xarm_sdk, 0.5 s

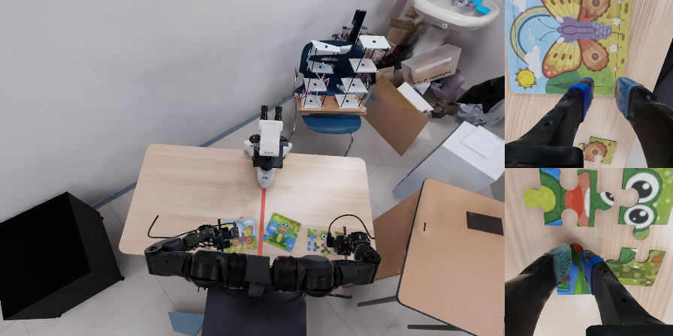R 179 -352 18, 2 19 -98, 100 -3 1, 12. L 167 134 74, 9 -41 -91, -97 -23 1, 19. Camera -101 25 1319, 46 3 -89, 7 -100 1
right.set_servo_cartesian([178.7, -351.6, 18.3, 179.4, -10.9, 88.2])
right.set_gripper_position(110)
left.set_servo_cartesian([166.6, 134.4, 74.0, 179.6, -24.6, -76.7])
left.set_gripper_position(172)

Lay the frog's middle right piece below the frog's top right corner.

right.set_servo_cartesian([177.8, -345.6, 19.2, 179.9, -11.5, 87.8])
right.set_gripper_position(53)
left.set_servo_cartesian([166.5, 134.3, 74.1, 179.7, -24.5, -76.8])
left.set_gripper_position(183)
